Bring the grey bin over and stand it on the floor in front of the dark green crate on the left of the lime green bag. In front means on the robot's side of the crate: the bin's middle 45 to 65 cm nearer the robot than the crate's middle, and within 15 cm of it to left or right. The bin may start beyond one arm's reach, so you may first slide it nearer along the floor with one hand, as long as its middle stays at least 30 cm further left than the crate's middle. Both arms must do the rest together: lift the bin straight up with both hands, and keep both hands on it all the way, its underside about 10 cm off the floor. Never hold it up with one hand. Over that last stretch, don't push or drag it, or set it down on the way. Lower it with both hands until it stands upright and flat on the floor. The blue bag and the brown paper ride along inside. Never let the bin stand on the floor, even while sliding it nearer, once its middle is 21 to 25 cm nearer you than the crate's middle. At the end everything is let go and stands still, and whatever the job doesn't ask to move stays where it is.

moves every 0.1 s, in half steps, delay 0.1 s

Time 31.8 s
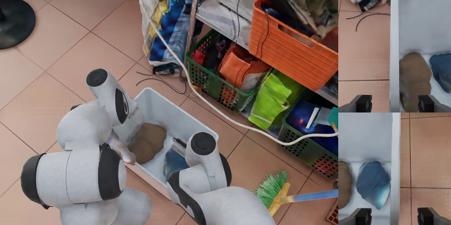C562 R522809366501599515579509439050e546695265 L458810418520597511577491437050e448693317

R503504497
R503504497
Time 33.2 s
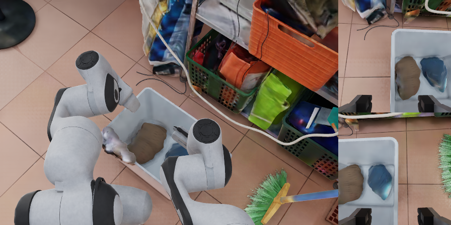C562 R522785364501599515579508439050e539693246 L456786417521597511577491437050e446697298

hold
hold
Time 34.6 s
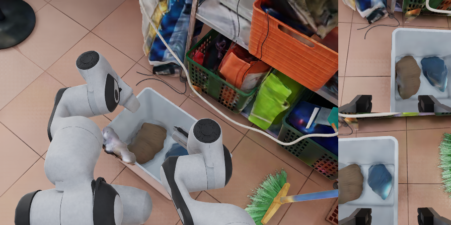C562 R522786365500599515579509439050e539693247 L456786416520597511578491438050e447697298

hold
hold
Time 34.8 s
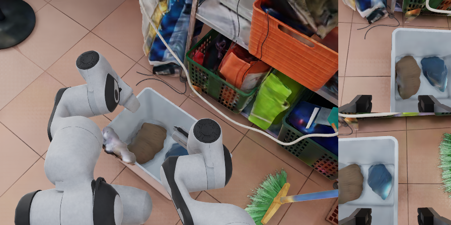C562 R522786365500599515579509439050e539693247 L456786416520597511578491438050e447697298

hold
hold
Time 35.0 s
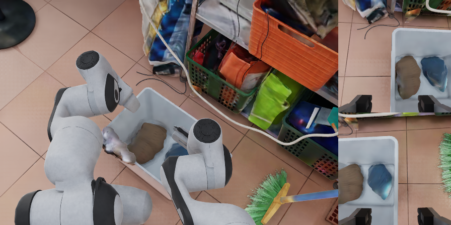C562 R522786365500599515579509439050e539693247 L456786416520597511578491438050e447697298

done
